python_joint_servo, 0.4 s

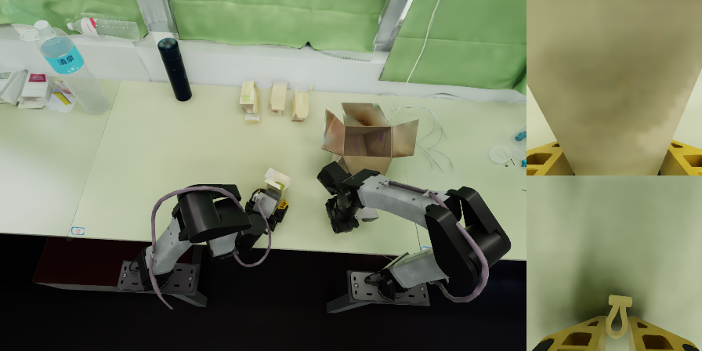R joints 36 87 41 -46 0 111, 173 -183 13, -3 -2 -100, -97 -25 3, 12. L joints -66 125 23 84 -37 -11, 243 3 24, 85 -46 -24, -48 -88 -1, 51. Camera -124 31 880, 46 1 -89, 4 -100 1
right.servo_j([0.624, 1.523, 0.720, -0.804, 0.007, 1.940])
right.gripper.move(0.012)
left.servo_j([-1.156, 2.187, 0.407, 1.466, -0.642, -0.186])
left.gripper.move(0.051)

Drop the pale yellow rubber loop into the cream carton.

right.servo_j([0.664, 1.432, 1.053, -1.202, 0.007, 1.890])
right.gripper.move(0.004)
left.gripper.move(0.048)
